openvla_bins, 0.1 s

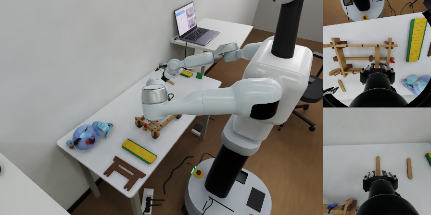R -33 -145 1526, -39 44 81, 60 -54 59, 38. L -73 74 1265, -18 61 77, -66 51 -55, 23. Camera 962, 0 -74 -67

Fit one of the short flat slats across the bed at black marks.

128 128 128 128 128 128 117 128 128 128 128 128 128 110
